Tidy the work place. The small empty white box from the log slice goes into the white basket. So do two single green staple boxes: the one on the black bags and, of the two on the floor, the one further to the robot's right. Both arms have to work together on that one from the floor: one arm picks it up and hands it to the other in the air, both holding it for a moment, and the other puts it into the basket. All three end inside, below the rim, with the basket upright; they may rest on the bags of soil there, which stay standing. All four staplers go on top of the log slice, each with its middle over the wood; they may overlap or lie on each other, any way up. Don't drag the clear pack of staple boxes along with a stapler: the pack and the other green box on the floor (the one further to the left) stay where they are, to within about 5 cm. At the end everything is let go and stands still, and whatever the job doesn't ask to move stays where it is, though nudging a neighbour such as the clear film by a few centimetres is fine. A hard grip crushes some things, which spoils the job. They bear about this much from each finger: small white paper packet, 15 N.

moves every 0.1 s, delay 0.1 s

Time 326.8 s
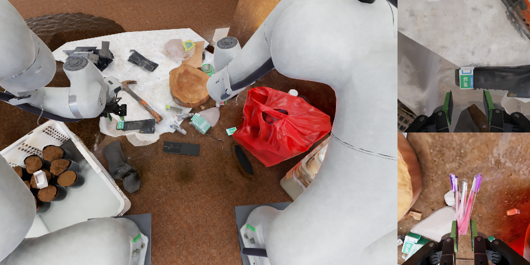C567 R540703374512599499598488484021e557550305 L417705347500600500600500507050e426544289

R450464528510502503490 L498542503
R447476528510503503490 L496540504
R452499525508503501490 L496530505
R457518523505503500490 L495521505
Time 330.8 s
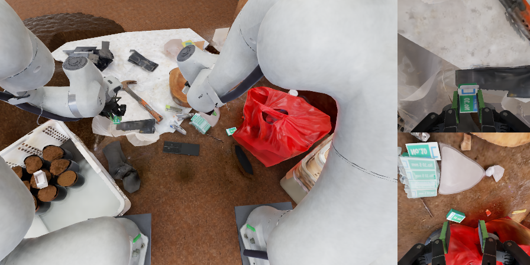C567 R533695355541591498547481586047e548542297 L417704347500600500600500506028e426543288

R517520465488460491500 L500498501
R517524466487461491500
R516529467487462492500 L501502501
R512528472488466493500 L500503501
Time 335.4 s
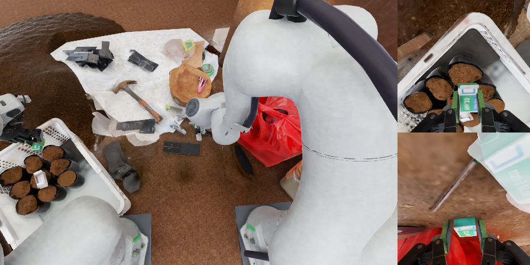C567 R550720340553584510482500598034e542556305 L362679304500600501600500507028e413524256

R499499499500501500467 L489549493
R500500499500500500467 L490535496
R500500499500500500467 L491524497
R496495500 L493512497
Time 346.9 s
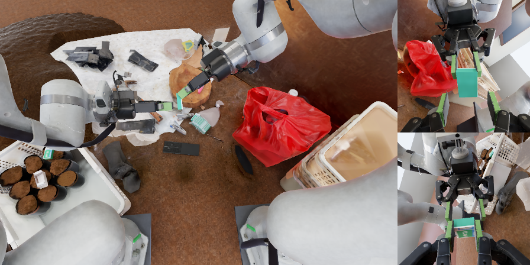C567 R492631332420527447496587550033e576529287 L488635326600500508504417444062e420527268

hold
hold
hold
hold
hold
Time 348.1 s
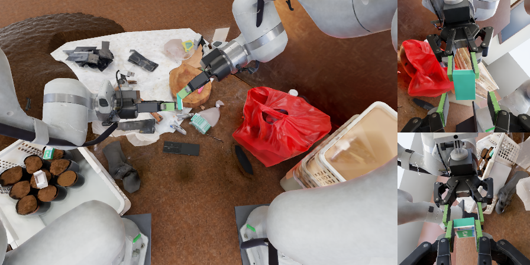C567 R492631332420527447496586550033e576529287 L491634325600499505502418443062e421527268

L514503505499496501500
L509503505499495501500
L505503505499495501500
L502504505499495501500
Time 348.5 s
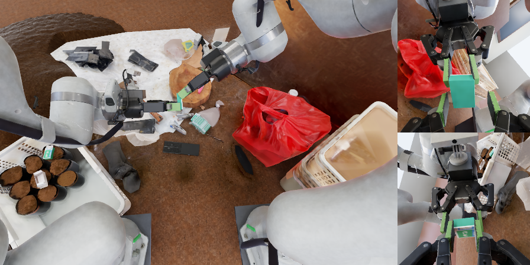C567 R492631332420527447496586550033e576529287 L495633325600499504501418443062e423527269

L501504505499495501500
L501504505500495501500
L501503505500495501500
L502503503500496501500
L502502501
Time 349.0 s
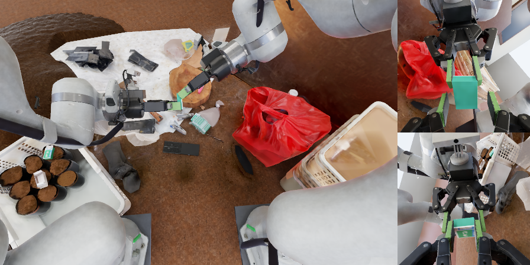C567 R492631332420527447496586550033e576529287 L495634326600499507503417444062e423527269

hold
hold
hold
hold
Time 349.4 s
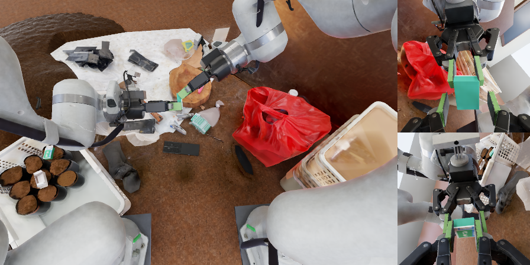C567 R492631332420527447496586550033e576529287 L495634326600500509505417444062e423526269

hold
hold
hold
L500500500500501500460
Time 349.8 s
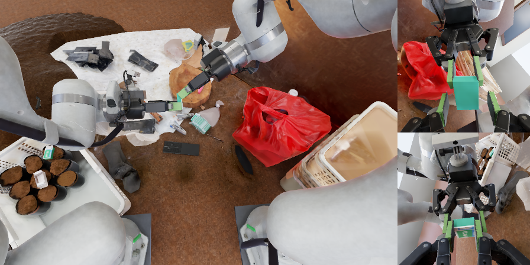C567 R492631332420527447496586550033e576529287 L495634326600500509505418443062e423526269

L500500500500501500460
L500500500500500500460
L500500500500500500460
L500499500500501499467
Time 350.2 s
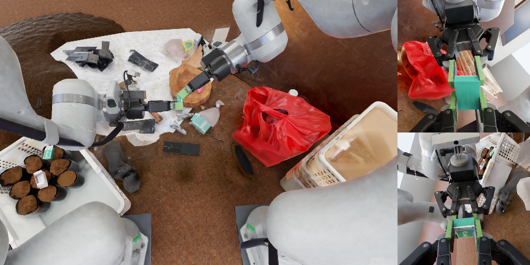C567 R492631332420527447496587550033e576529287 L496635326600501509505418443033e423526269

L500499500500501499467
L500499500500501499467
hold
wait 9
R500500500500500500522
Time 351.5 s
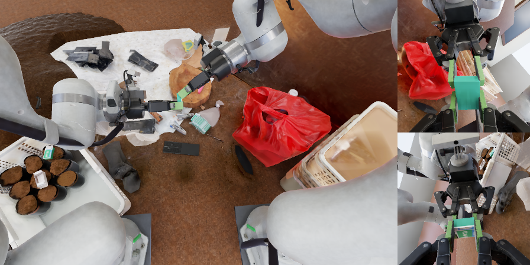C567 R492631332420527447496586550033e576529287 L496634326600501509505418443033e423526269

R500500500500500500522
R500500500500500500522
R501500501500500500514
R512498508 L485505500
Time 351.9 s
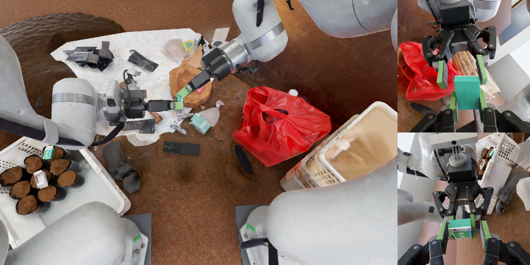C567 R492631332420527447496587550053e576529287 L496633326600499507503418443033e423526269

R522496515 L472506498
R526499519502500496492 L448510492498498508490
R526503520503500494492 L430513487498497514490
R518509515508501486493 L417517477497497524490
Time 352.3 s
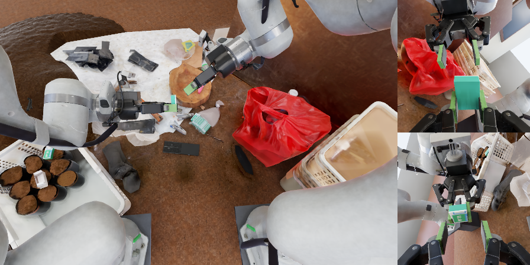C567 R497631336421531448499586552050e576529287 L488636324600503505505418443033e422526267

R510515510512501478500 L411519469497497533490
R502522505517502471500 L411520464497497541490
R496525499520502466500 L413519459498496544490
R493529492521502464500 L415519455498496545490
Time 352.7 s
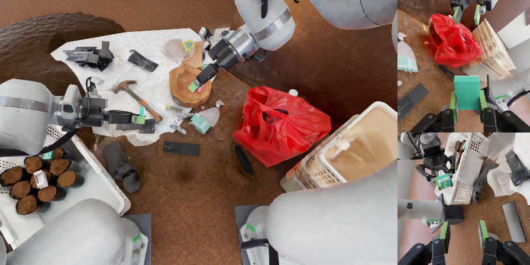C567 R500638343428552454518578561047e573527284 L461644316595530504527421445033e422521258

R494532488521502463500 L416520453498496545490
R497533488521502464500 L415521452498496544490
R499534489521503465500 L415522453499496544490
R500535491520503466500 L414522453499496543490
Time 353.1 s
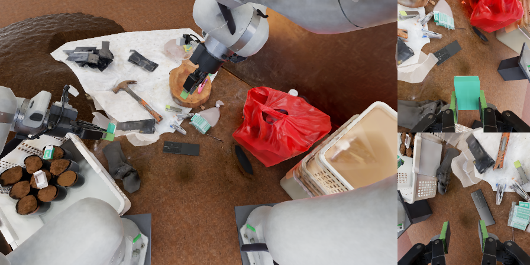C567 R496648344453583471544550574047e562520275 L435652304573568502559439447033e432513244

R501535492520503466500 L414522453499496543490
R500539494519503468500 L413522453499497542490
R499542495518503470500 L413522453499497542490
R494564496512502481500 L421526457500497540490
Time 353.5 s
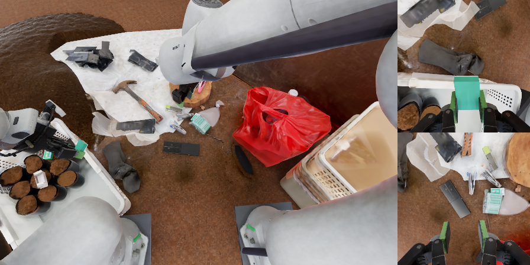C567 R495658343488599492559513580047e554520273 L407661291538593500579468448033e438511237

R488587498505501491500 L430530461500497538490
R488606500 L446542468501497525490
R490618504 L459555475502497513490
R490607507 L471564484502497504490
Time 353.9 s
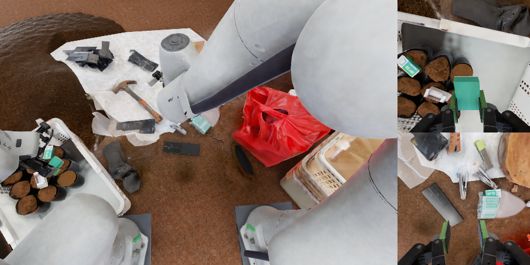C567 R491678341499600501560499580047e545528281 L386670280502600498585497447033e433512238

R489592507 L477568489502497500490
R491559506 L482561495502497500490
R494530505 L485551500501497500490
R497509504 L490536503501497501490
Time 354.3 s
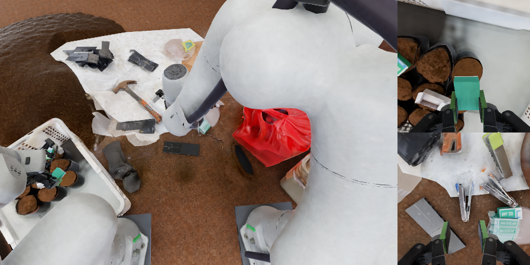C567 R489705342499600499561501580047e536546295 L380687275501600499585498448033e413520248

R500499502 L492524505501498502490
R503497499 L494511505502498502490
R504499496 L495503503502498503490
R504499496 L495498502502497503519
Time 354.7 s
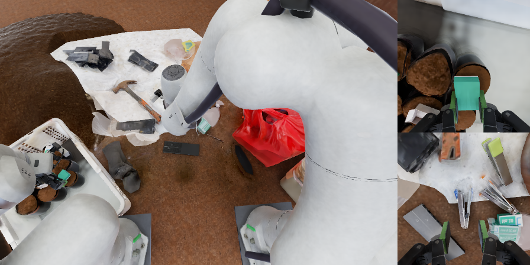C567 R487706344499600500560501580047e535548297 L379696275503600498585497448033e405528255

R504500495 L496496501502497503519
R504499495 L497496502503497502519
R504499495 L497496502503497502513
R503499496 L498483500502498502500
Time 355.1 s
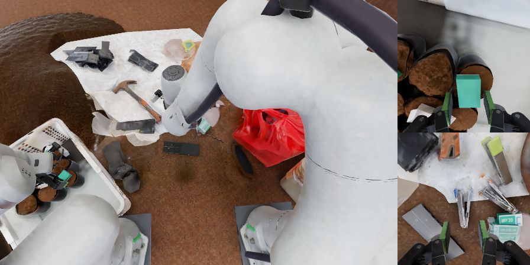C567 R488706343499600500560501580047e535548296 L378696276501600499586498449052e405528255

R502499497 L500470498
R501499499 L501442497
L503416495
L504405493
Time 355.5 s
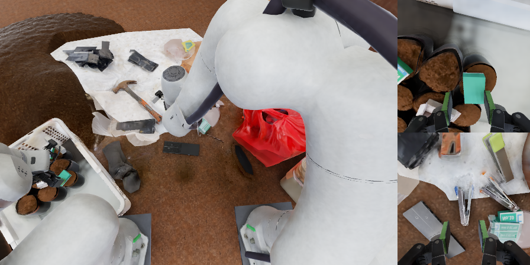C567 R488706342500600500560501580047e535548296 L377691278501600500586499450052e409525252

L504403487
L508430484
L512458486
L513482490
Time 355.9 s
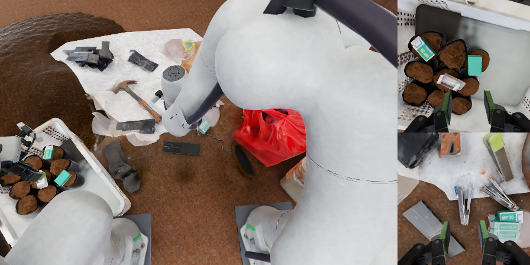C567 R488705342500600500560500580047e535547296 L375667278499600500587501450052e430512237

L512496493
L509501496
L507500498
L505499498
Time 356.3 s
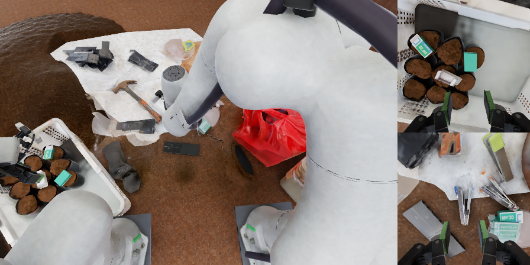C567 R488705342500600500560500580047e535547296 L377665276499600500587501450052e437511235

L502498498
L501498498
L500497498
L500497499
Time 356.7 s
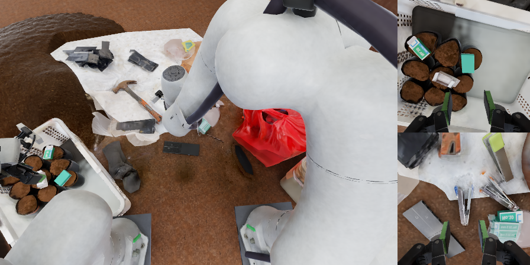C567 R488705342500600500560500580047e535547296 L378665276500600500586500450052e437511235

L500497499
L500497500
L500497500
hold
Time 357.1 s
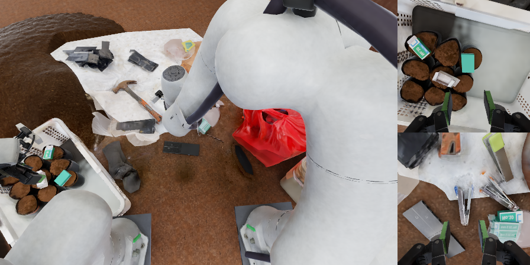C567 R488705342500600500560500580047e535547296 L378665276500600500586500450052e437511235

hold
hold
hold
hold
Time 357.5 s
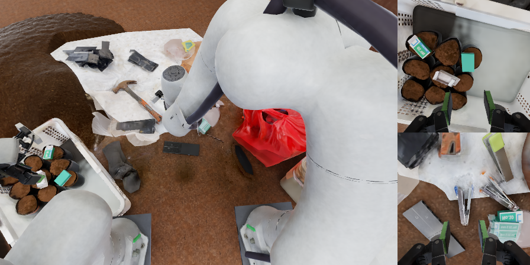C567 R488705342500600500560500580047e535548296 L378664276500600500586500450052e438511234

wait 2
R499510501
R499519501
R498531501
R496541503
R493542505
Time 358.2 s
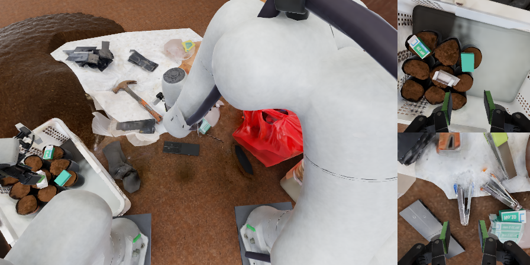C567 R490709341501600499560500580047e534550297 L378664276500600500586500450052e438511234

R492539506
R492530507
R493521507
R494512507
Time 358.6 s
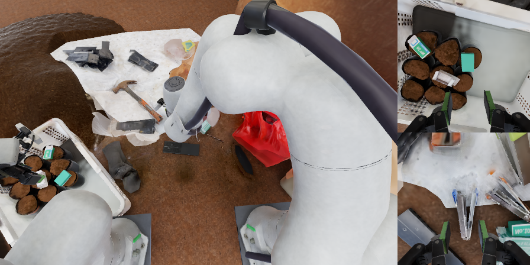C567 R489719341501600498560501580047e531557300 L378664276500600500586500450052e438511234

R495506507
R495503506
R495503505
R495503504
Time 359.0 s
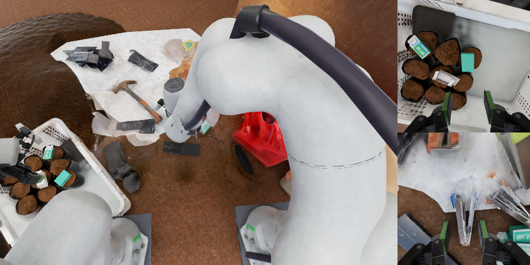C567 R489720342501600498560501580047e530559301 L378664276500600500586500450052e438511234

R496503504
R496503503502500501460
R498504503501501501460
R498503501501500500460
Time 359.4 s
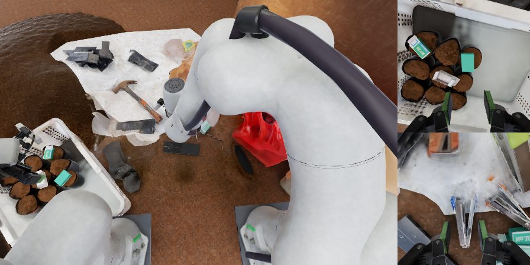C567 R488720342500600500560500580038e530559301 L378664276500600500586500450052e438511234

R499502501500500500471
R500502500500500500481
R500502500500500500481
R500497500500500500481
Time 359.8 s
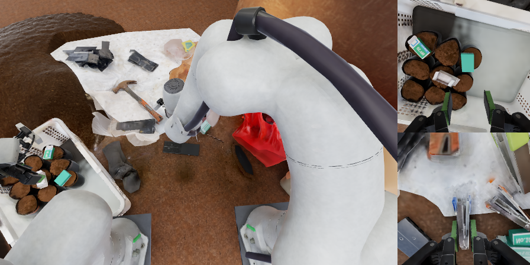C567 R488721343500600500560500580020e530559300 L378664276500600500586500450052e438511234

R500492500
R500478500
R500464500
R501451499
R503441496
R506450490
R508463486497501499490
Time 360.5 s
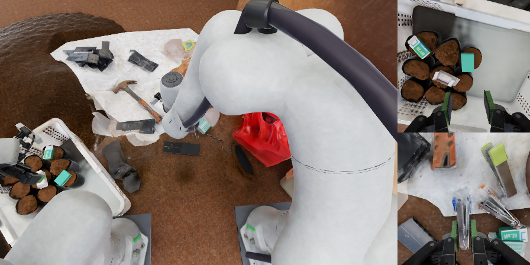C567 R486712347499600503560498580020e530555299 L378664276500600500586500450052e438511234

R510476484496501499490
R509486484496501499490
R508490485496501500490
R507490487496501500490
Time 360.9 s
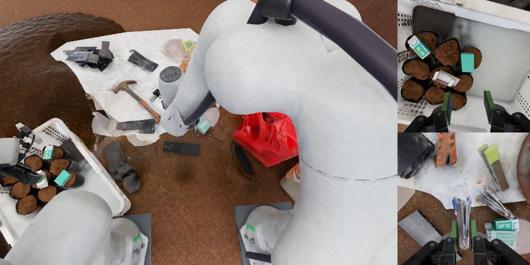C567 R486707346500600503560498580020e532550296 L378664276500600500586500450052e438511234

R506489490
R504489494
R502491497
R500495498
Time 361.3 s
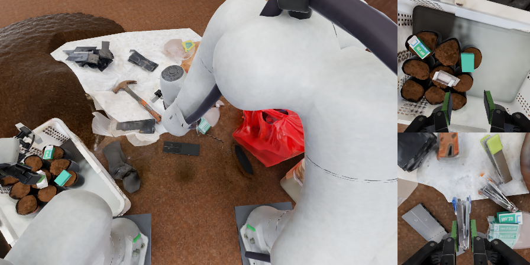C567 R488705343500600500561500579020e534548296 L378664276500600500586500450052e438511234

hold
R499503500
R499504501
R499504502
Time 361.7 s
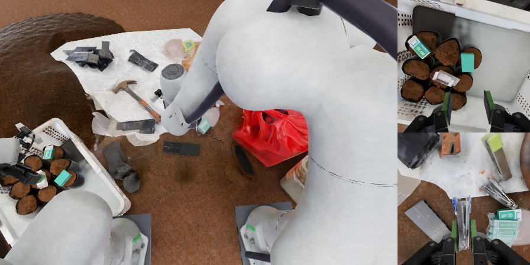C567 R488704342500600499561500579020e535546295 L378664276500600500586500450052e438511234

R498504502
R498504502
R498504502
R498504502
R498504502
R498503503
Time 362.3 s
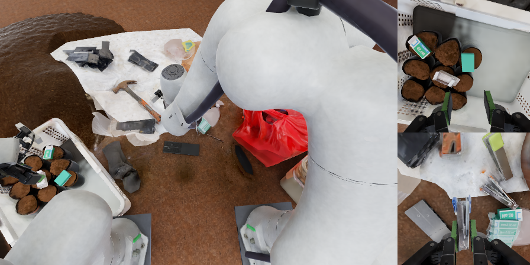C567 R488704342500600499561501579020e535546295 L378664276500600500586500450052e438511234

R498502504
R498501504
R498500503
R499500502
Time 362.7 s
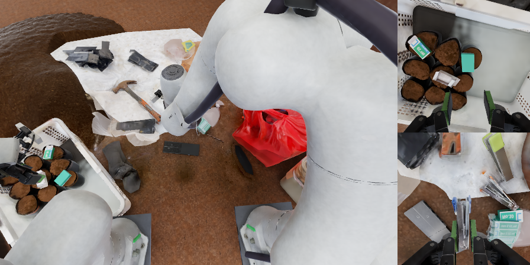C567 R488705342500600499561501579020e535547296 L378664276500600500586500450052e438511234

hold
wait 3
R502492512502497500490
R504484523502495500490
R507471547504490500490
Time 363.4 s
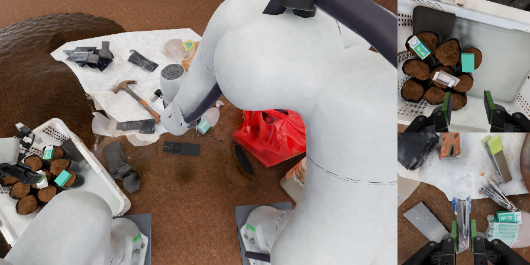C567 R488704344500600500560500580020e535547296 L378664276500600500586500450052e438511234

R512460566504486499490
R518456585505482498490
R520457597505480498490
R519469602505479498490
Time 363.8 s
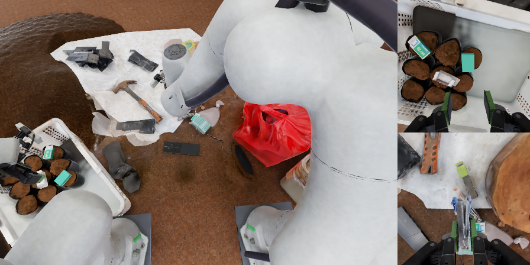C567 R490695364500600506547495588020e539547298 L378664276500600500586500450052e438511234

R517483603504480498490
R513501597504482499490
R511515591503483499490
R508527577502488499490
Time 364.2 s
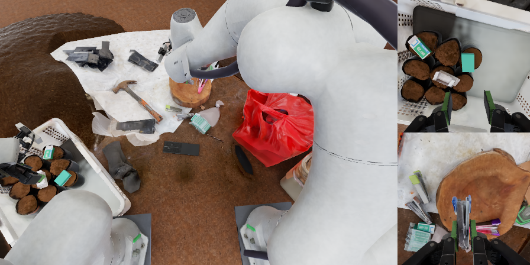C567 R496687397499599512526488596020e544556305 L378664276500600500586500450052e438511234

R508533565501491499490
R506535550501495499490
R505533539
R505526528
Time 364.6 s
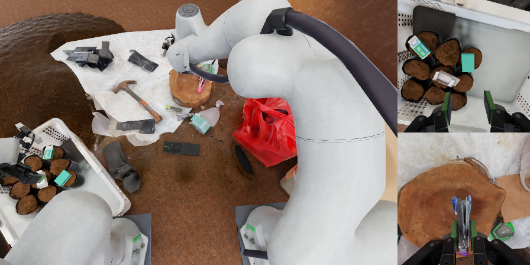C567 R497696411498599514518487597020e544571311 L378664276500600500586500450052e438511234

R505519520
R505509513500501499519
R506502509499501499519
R506497506499501498519
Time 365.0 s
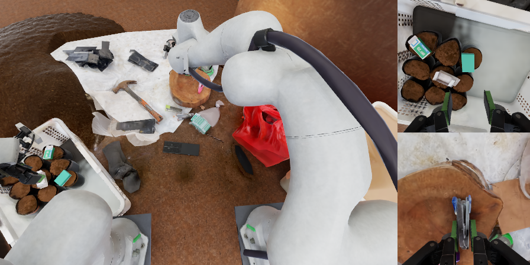C567 R497703416497599514518486597029e544581313 L378664276500600500586500450052e438511234

R506496504499500498510
R506496503
R507498502
R507499502
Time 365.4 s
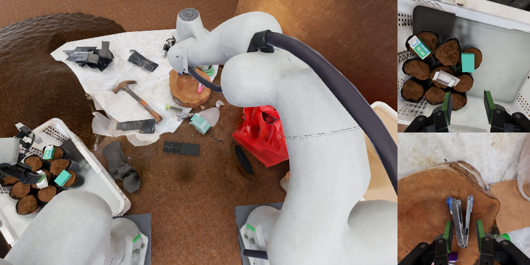C567 R497702416498599514517487598039e544582313 L378664276500600500586500450052e438511234

R506500502
R504501502
R502502501
hold
